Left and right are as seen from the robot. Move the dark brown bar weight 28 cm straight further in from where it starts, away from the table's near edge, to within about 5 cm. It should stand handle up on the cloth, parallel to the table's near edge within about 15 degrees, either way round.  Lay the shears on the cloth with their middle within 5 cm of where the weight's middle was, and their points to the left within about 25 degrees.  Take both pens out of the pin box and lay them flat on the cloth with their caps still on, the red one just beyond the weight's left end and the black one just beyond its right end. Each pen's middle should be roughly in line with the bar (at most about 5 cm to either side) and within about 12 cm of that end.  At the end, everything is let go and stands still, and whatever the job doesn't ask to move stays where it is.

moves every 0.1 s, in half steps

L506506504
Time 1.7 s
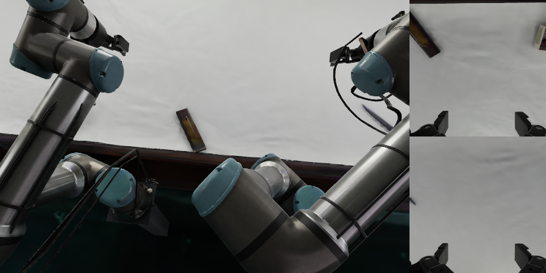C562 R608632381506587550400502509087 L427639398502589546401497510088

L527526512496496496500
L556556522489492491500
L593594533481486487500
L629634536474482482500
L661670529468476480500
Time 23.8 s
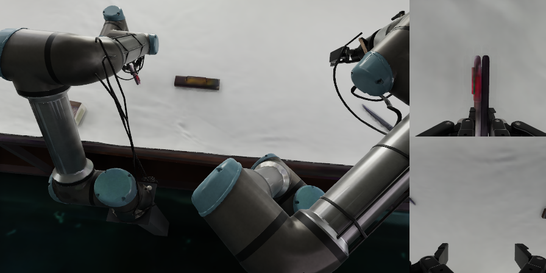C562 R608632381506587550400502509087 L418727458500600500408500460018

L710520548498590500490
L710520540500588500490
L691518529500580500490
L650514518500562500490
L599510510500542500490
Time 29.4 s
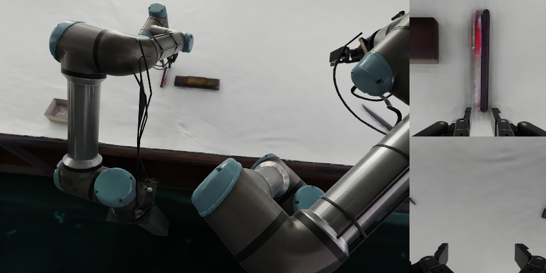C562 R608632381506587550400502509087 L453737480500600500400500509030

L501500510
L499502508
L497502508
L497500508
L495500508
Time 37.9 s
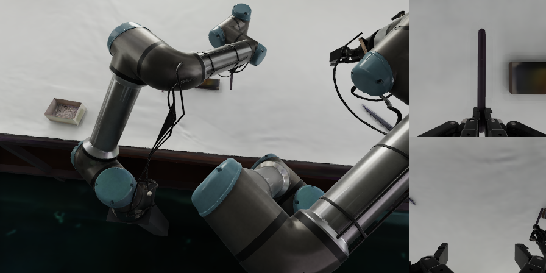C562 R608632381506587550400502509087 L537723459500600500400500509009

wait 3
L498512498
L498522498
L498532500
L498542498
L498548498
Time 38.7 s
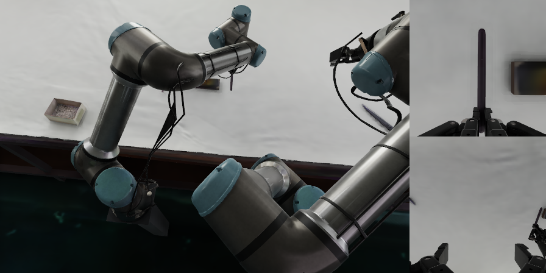C562 R608632381506587550400502509087 L538725459500600501400500509009

L498550498
L498550498
L498550500
L498550500
L498548500
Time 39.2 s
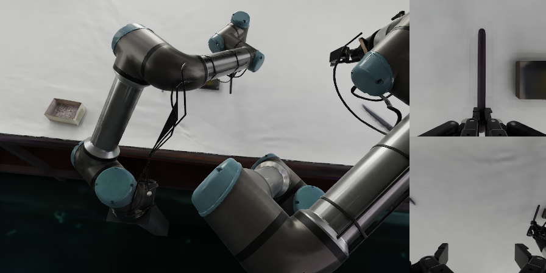C562 R608632381506587550400502509087 L538731459500600501400500509009

L498540498
L498534498
L498528498
L498524498
L498520498
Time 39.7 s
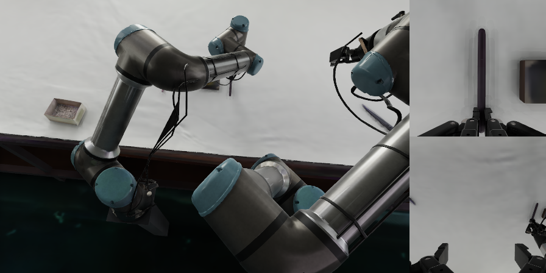C562 R608632381506587550400502509087 L538736459500600501400500509009

L498518498
L498514498
L498512498498500500521
L498508498498500500521
L498506500498500500521
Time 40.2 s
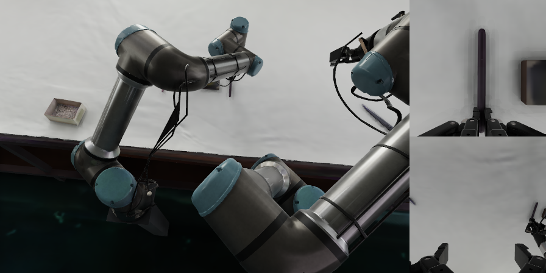C562 R608632381506587550400502509087 L537737459500600500400500509011

L498504500498500500521
L498490500500500500540
L500478500500500500540
L500466500500500500540
L500454502500500500540
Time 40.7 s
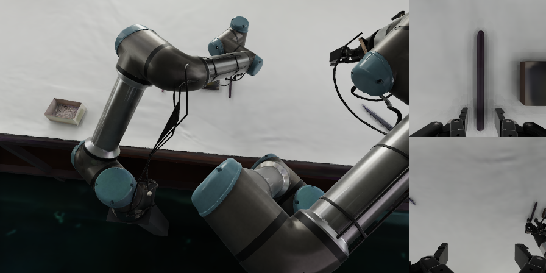C562 R608632381506587550400502509087 L537736459500600499400500509047

L502448502500500500540
L500446502500500500532
L500458502502500500518
L500468502502500500518
L500480502502500500512
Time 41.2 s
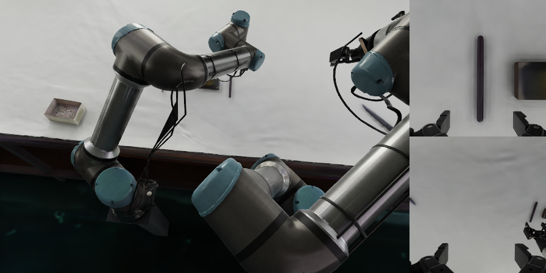C562 R608632381506587550400502509087 L537730459500600499400500509086

L500486502
L502490500
L502492500
L502494500
L500496500
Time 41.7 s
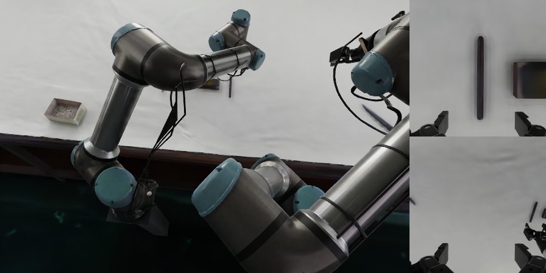C562 R608632381506587550400502509087 L537729459500600500400500509087

hold
hold
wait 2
L477490508500496500500
L414458525500488500500
L319410544500474500500
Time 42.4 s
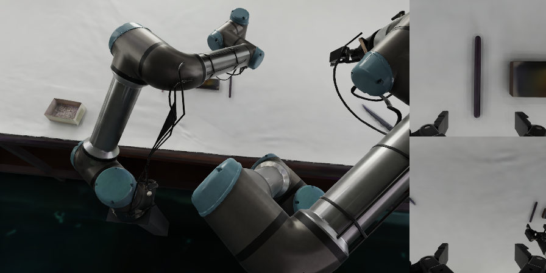C562 R608632381506587550400502509087 L534727460500600500400500507087

L207358551498458500500
L239374543498462500500
L297404526498472500500
L240382509500464500500
L299410500500472500500
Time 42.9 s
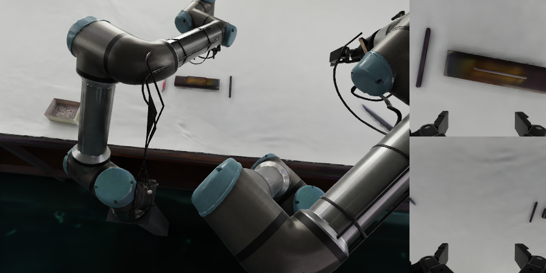C562 R608632381506587550400502509087 L498709466500600500401500489087

L199370476500456500500
L259398475500466500500
L316424476500474500500
L251400442500462500500
L305422449500470500500
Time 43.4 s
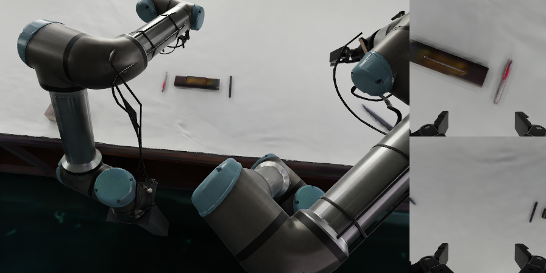C562 R608632381506587550400502509087 L463694463500600500404500472087

L224392404500456500500
L283414419500466500500
L239400376500456500500
L303426399500466500500
L285422371500462500500
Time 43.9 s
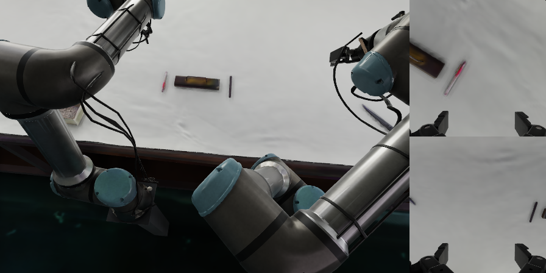C562 R608632381506587550400502509087 L428680449500600500411500454087

L298428361500462500500
L329440373500468500500
L378456403500476500500
L427474438498486500500
L461488467498492500500
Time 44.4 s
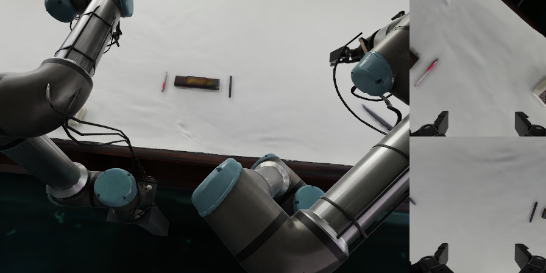C562 R608632381506587550400502509087 L405672433500600500419500441087

L481494483
L491498493
L496500496
hold
hold
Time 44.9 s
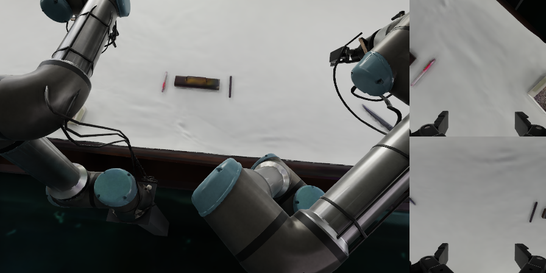C562 R608632381506587550400502509087 L403671431500600500420500440087

hold
R508502503
R535508511496498496500
R574518526490494495500
R626534540483488491500
R677554552477484488500
R725580560471478486500
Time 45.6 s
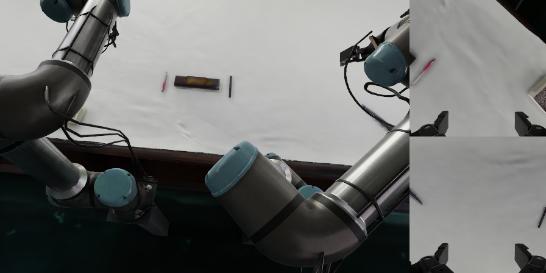C562 R621636385507589545400505505087 L403671431500600500420500440087

R688568547477482488500
R718594547473478488500
R746622543469476490500
R701604532475480492500
R733638526471476492500
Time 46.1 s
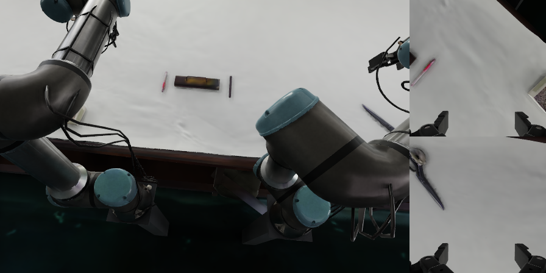C562 R654650393508594532401511493087 L403671432500600500420500440087

R672608514480480496500
R705644508474476496500
R731684498470470498500
R690656495474476498500
R709690481472472500500
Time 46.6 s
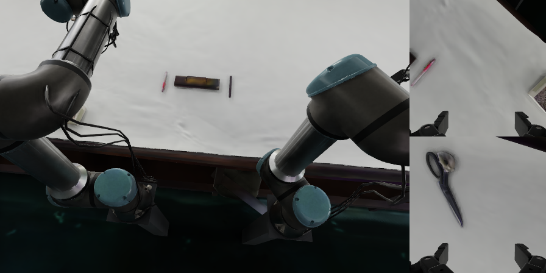C562 R685672394506598520403511478087 L403671432500600500420500440087

R651644482480480500500
R664676471478476502500
R669700460476472504500
R636664465480478504500
R635680457480476506500
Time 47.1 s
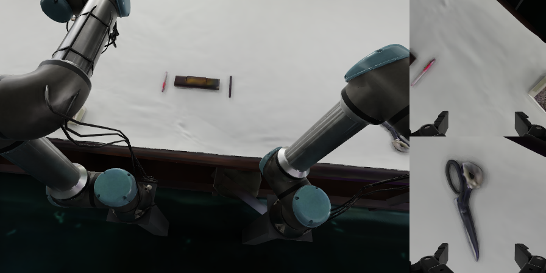C562 R709698390504600509406506465087 L403671432500600500420500440087

R621674452480478506500
R607666453482480505500
R583636459486484505500
R556594471490488505500
R533556481494492502500
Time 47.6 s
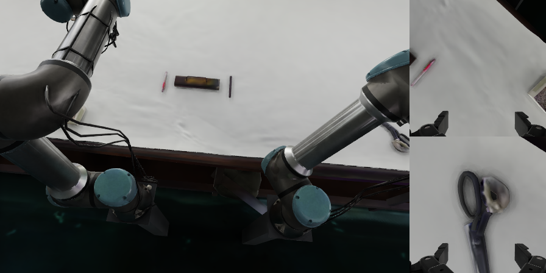C562 R723719384500600501410501456087 L403671432500600500420500440087

R519530490
R510514495
R506508498
R504504498
R502502498
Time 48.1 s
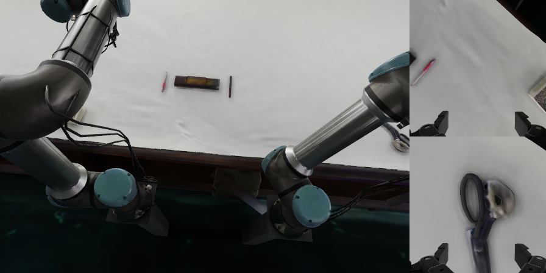C562 R725722383500600500411500455087 L403671432500600500420500440087

hold
hold
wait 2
R500506502500502500481
R500514502500502500481
R502524504500504500481
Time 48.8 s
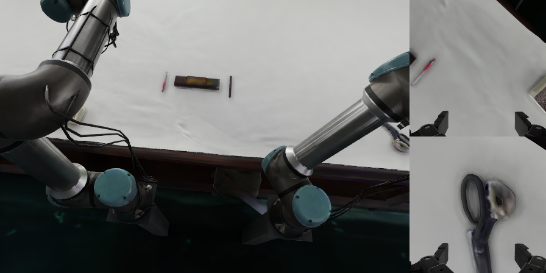C562 R725723383500600500411500455081 L403671432500600500420500440087

R500534504
R500540504500504500495
R500544504
R500544504
R498546504
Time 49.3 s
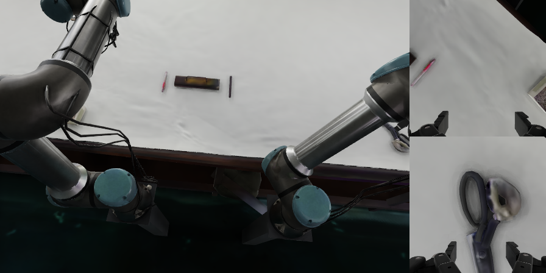C562 R726728383500600500410500457068 L403671432500600500420500440087

R498546502
R498546502
R498546502
R498546502
R498540502
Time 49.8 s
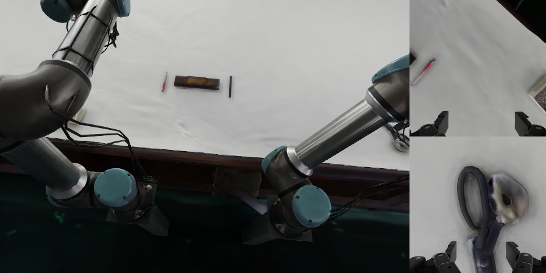C562 R726735383500600500410500457068 L403671432500600500420500440087

R498534502
R496526500
R496520500
R496514500
R498510502
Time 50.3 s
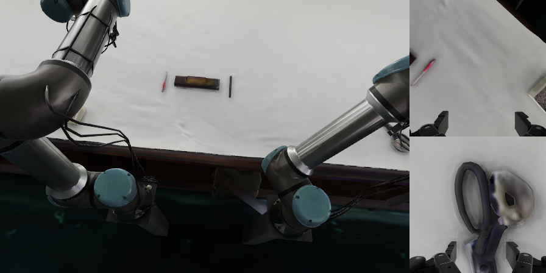C562 R726738383500600500410500457068 L403671432500600500420500440087

R498506502500502502460
R498504502500502502460
R498502502500502500460
hold
R498500502500500500460
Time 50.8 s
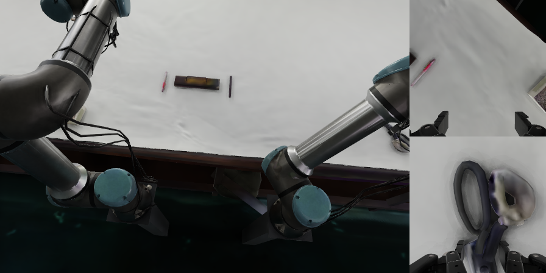C562 R726739384500600500409500458049 L403671432500600500420500440087

R498500500500500500460
R498500500500498500460
R498500500500498500460
R500500500
hold
